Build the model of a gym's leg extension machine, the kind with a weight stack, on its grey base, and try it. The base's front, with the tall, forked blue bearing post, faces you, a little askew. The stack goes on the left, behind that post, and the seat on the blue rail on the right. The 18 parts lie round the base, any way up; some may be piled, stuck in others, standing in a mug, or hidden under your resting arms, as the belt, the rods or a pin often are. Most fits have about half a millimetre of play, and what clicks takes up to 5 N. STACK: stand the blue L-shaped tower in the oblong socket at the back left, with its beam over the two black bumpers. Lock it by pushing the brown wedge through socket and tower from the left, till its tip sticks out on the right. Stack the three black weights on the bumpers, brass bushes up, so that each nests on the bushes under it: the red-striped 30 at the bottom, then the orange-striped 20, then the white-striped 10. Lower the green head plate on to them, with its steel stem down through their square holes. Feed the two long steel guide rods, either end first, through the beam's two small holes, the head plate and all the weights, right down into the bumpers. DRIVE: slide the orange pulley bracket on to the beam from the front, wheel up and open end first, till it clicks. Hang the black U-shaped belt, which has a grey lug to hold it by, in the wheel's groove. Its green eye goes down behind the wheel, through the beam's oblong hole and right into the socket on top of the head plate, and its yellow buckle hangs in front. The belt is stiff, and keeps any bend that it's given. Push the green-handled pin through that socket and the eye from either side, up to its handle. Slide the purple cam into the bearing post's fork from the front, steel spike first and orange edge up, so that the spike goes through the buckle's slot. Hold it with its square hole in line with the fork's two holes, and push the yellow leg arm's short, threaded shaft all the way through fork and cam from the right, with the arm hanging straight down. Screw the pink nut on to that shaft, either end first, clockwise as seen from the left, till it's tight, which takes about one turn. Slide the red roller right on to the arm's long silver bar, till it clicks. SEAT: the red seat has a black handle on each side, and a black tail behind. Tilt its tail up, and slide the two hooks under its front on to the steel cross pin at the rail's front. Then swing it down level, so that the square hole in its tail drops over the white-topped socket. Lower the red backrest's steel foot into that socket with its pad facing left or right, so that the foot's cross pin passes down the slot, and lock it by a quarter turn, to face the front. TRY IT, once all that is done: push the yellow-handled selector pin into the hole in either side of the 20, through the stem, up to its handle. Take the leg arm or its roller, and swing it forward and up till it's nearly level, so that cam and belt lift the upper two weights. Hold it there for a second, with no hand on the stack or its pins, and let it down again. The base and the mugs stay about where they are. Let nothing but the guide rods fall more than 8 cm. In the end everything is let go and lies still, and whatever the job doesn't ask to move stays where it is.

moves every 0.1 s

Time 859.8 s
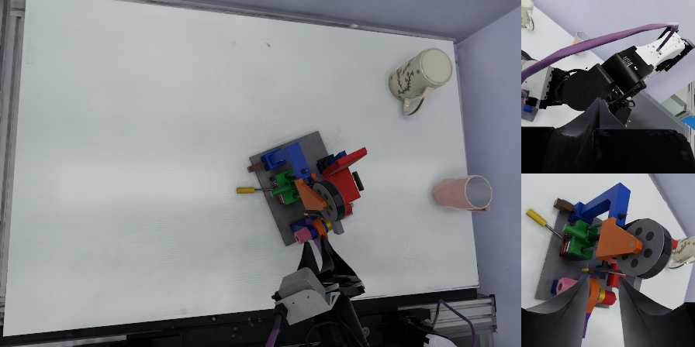C575 R548618237482545587566440545027 L520561199587497548541451423000

R533491495493509514500
R539497493492510514500
R542502491491510515500
R537507491491508512500
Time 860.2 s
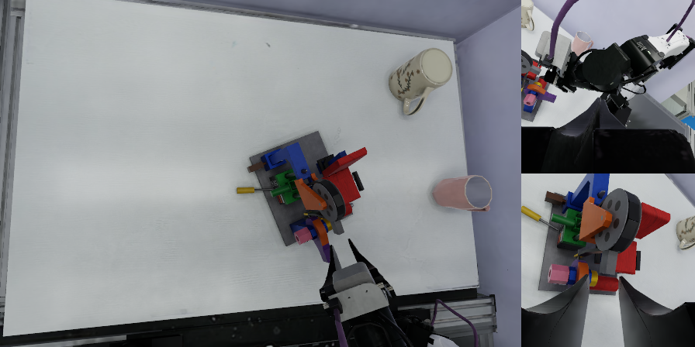C575 R559616236484548586578453541027 L520561199587497548541451423000

R541508490491510513500
R540509489491511515500
R536513490491509512500
R539515488490511513500 L506503507501500501500
